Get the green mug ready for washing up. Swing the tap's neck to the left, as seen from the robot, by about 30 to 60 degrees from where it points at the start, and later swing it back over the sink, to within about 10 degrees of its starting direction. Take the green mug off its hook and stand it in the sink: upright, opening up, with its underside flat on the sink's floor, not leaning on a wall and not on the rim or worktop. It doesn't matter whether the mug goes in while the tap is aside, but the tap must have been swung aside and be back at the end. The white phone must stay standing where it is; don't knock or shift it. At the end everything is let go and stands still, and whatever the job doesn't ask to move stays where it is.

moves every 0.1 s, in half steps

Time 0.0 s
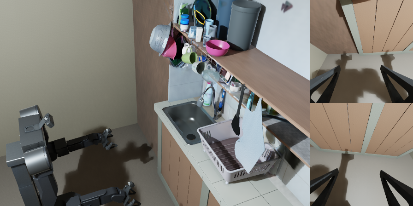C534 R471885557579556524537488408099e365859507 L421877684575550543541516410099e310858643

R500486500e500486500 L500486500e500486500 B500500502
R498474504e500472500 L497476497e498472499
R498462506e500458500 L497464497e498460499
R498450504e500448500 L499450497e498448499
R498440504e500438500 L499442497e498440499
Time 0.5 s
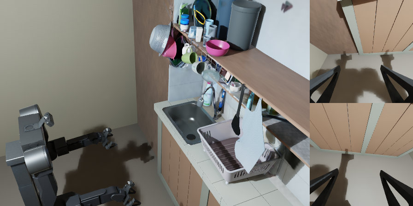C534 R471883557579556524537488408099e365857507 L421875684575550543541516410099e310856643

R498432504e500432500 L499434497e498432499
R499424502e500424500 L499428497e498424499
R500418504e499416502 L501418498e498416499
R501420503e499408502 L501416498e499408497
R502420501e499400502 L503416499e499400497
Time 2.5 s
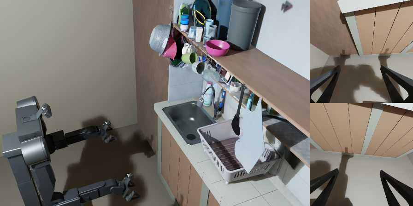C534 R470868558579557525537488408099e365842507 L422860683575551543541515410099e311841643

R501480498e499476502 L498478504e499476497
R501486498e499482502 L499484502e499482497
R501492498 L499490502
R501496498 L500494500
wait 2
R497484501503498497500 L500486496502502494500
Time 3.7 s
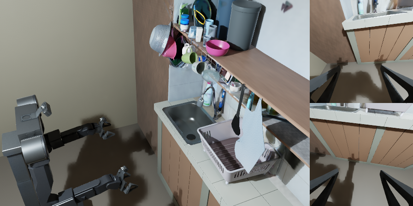C534 R465846562579542546551499414099e362838500 L420842677586533539538511408099e305839640

R465352500525474472500 L488366451507514457500
R462354503524474474500 L486366452508512456500
R460358502524474474500 L486368452506512455500
R461358505524474474500 L485370450506514457500
R462360503524474474500 L485370450507512457500
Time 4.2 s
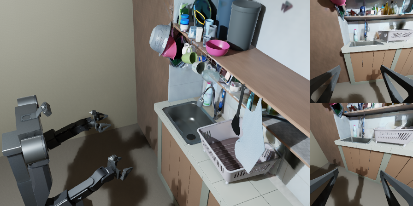C534 R457814565572514568568505427099e362835492 L418815667595501531530505405099e301840638

R463356504524474474500 L483370449507512457500
R465352506525476472500 L484372445506514457500
R466346509526474470500 L484370445506516455500
R464356508526474474500 L488380447505514459500
R467364505522478475500 L490384452506512461500
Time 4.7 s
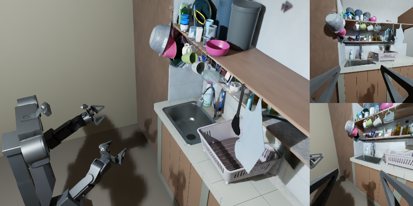C534 R447779568552481584585506448099e372832488 L415784655591465520521501402099e304840636

R471388507518482477500 L491404459505512469500
R473408506517484481500 L491422466504510476500
R484438502512488488500 L493444475503506482500
R488458502506494492500 L494460478502506486500
R494476499502496494500 L497476488501504492500
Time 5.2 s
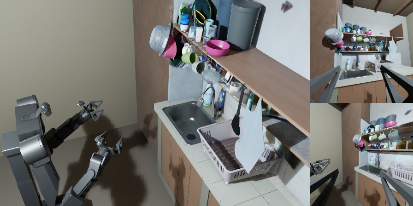C534 R443763569541467585590502457099e380830490 L414772650586451514517501401099e309841636

R491486500 L498484490
R496492498 L497486492
R496492498 L497488492
R496492498 L497488492
R496492498 L497488492
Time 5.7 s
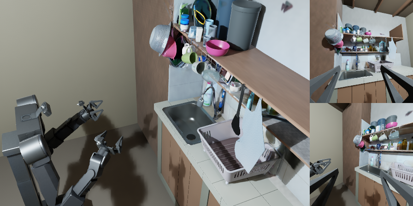C534 R442762569540467585591501458099e380830489 L413771650586451514516501401099e310841637

R498492499 L499490493
R497494501 L499494497
R498494499 L499496497
hold
hold
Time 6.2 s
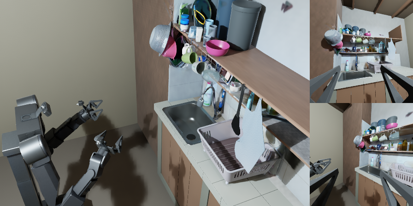C534 R442762569540466585591500458099e381829489 L413770649585450513516501401099e310841637

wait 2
B505501501
B510501501
B515502500
B519502500
B520502500
B521503500
B521503500
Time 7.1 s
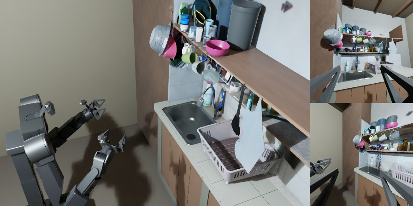C534 R447761571540466586591500458099e386829491 L418770652585450513516501401099e315841639

B521503500
B521503500
B521503500
B521503500
B521503500
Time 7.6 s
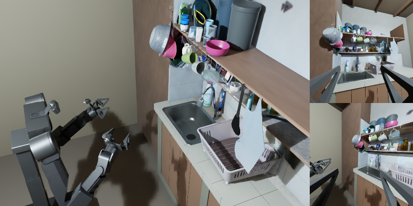C534 R452761575540466586591500458099e391829494 L424770655585450513516501401099e320841642

B521503500
B521503500
B521503500
B521503500
B521503500
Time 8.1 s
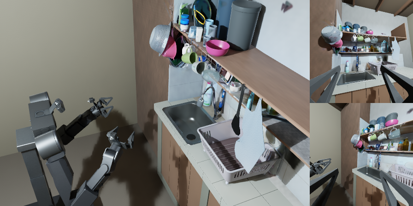C534 R458761578540466586591500458099e397829498 L429770658585450513516501401099e326841645

B521503500
B520503500
B520502500
B520502500
B521502500
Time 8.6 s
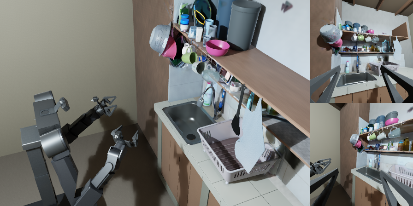C534 R464761581540466586591500458099e403829501 L435770661585450513516501401099e332841648

B521503500
B521503500
B521503500
B521503500
B521503500
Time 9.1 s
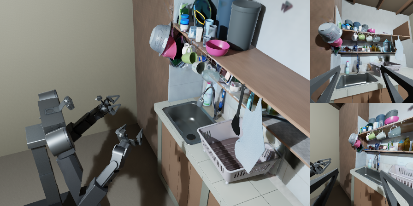C534 R469761584540466586591500458099e408829504 L440770664585450513516501401099e337841651

B521503500
B521503500
B521503500
B521503500
B521503500
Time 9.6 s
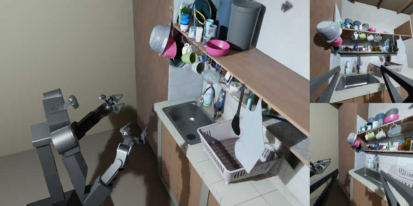C534 R475761587540466586591500458099e414829507 L446770667585450513516501401099e343841654

B521503500
B521503500
B521503500
B521503500
B521503500
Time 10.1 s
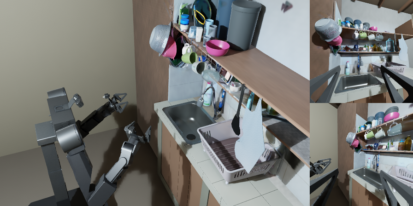C534 R481761590540466586591500458099e420829510 L452770670585450513516501401099e349841658

B520503500
B520503500
B520503500
B521503500
B521503500
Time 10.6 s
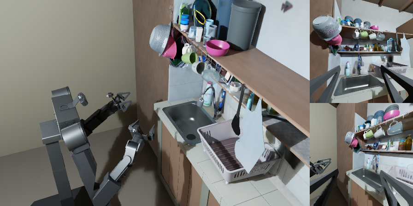C534 R486761593540466586591500458099e425829513 L457770673585450513516501401099e354841661

B521503500
B521503500
B521503500
B521502500
B521502500
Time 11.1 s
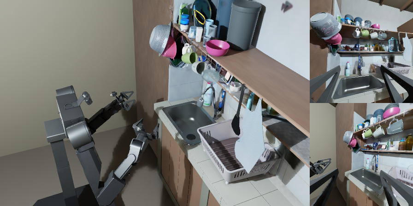C534 R492761596540466586591500458099e431829516 L463770676585450513516501401099e360841664

B521502500
B521503500
B521503500
B521503500
B521503500
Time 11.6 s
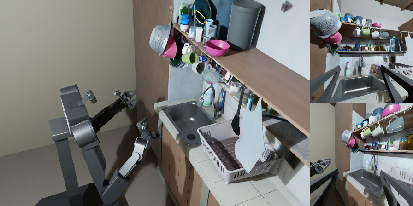C534 R497761599540466586591500458099e436829519 L469770679585450513516501401099e365841667

B521503500
B521503500
B521503500
B521503500
B521503500
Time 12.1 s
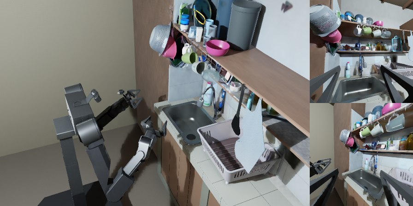C534 R503761602540466586591500458099e442829522 L474770682585450513516501401099e371841670

B521503500
B521503500
B520503500
B520503500
B520503500
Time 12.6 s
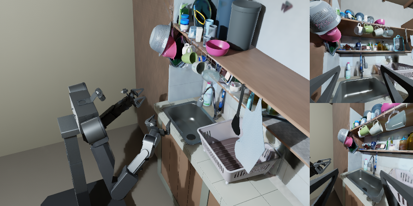C534 R509761605540466586591500458099e448829525 L480770685585450513516501401099e377841673

B521503500
B521503500
B521503500
B521503500
B521503500
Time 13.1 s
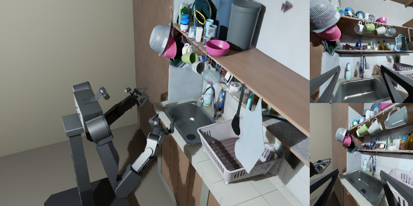C534 R514761608540466586591500458099e453829528 L485770688585450513516501401099e382841676

B521503500
B521503500
B521503500
B521503500
B521503500
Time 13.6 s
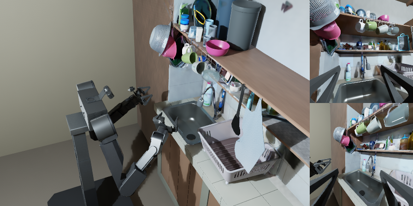C534 R520761612539466586591500458099e459829531 L491770692585450513516501401099e388841679

B521503500
B521502500
B521502500
B521502500
B521503500
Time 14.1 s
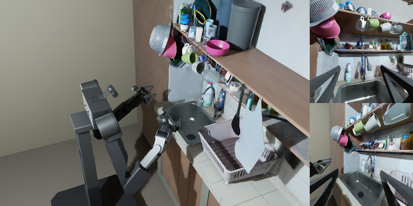C534 R525761614539466586591500458099e465829534 L497770695585450513516501401099e394841682

B521503500
B521503500
B521503500
B520503500
B520503500
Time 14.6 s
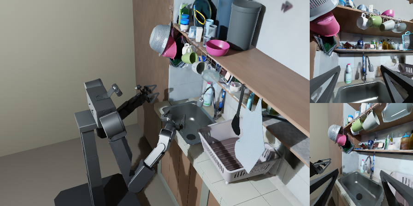C534 R531761618539466586591500458099e470829537 L502770698585450513516501401099e399841685

B520503500
B521503500
B521503500
B521503500
B521503500
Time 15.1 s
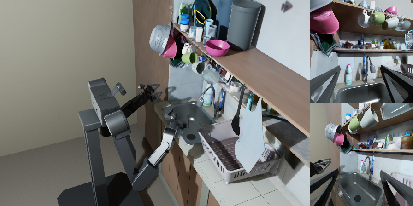C534 R537761621539466586591500458099e476829541 L508770701585450513516501401099e405841688

B521503500
B521503500
B521503500
B516502500
B511502500
